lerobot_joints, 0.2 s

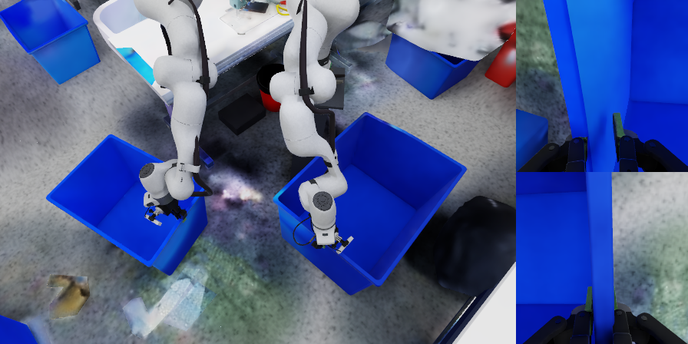R joints -13 -92 -157 -71 -43 160 -26, -628 -411 420, -7 -16 -98, -82 57 -3, 13. L joints 30 -95 153 -74 95 148 -32, -587 231 384, -12 -21 -97, 37 90 -24, 24. Camera -1141 -247 1802, 51 10 -86, 15 -99 -3
{"right_j1.pos": -12.5, "right_j2.pos": -91.8, "right_j3.pos": -156.8, "right_j4.pos": -71.3, "right_j5.pos": -43.0, "right_j6.pos": 160.0, "right_j7.pos": -26.2, "right_grip.pos": 15, "left_j1.pos": 29.8, "left_j2.pos": -94.5, "left_j3.pos": 153.3, "left_j4.pos": -73.6, "left_j5.pos": 95.0, "left_j6.pos": 147.7, "left_j7.pos": -32.3, "left_grip.pos": 29}

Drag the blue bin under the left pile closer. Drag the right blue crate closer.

{"right_j1.pos": -10.0, "right_j2.pos": -89.3, "right_j3.pos": -156.9, "right_j4.pos": -72.2, "right_j5.pos": -43.7, "right_j6.pos": 159.9, "right_j7.pos": -25.1, "right_grip.pos": 0, "left_j1.pos": 32.1, "left_j2.pos": -88.3, "left_j3.pos": 154.7, "left_j4.pos": -84.3, "left_j5.pos": 101.2, "left_j6.pos": 146.7, "left_j7.pos": -44.2, "left_grip.pos": 0}
